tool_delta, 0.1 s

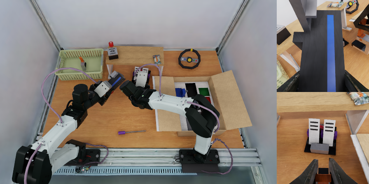R 9 799 524, 8 50 86, 100 1 -10, 16. L -155 763 474, 56 33 76, 70 29 -65, 46. Camera 961, 0 86 50, 100 0 0

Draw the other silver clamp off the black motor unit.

R467503517499499499484 L531491485507510526484
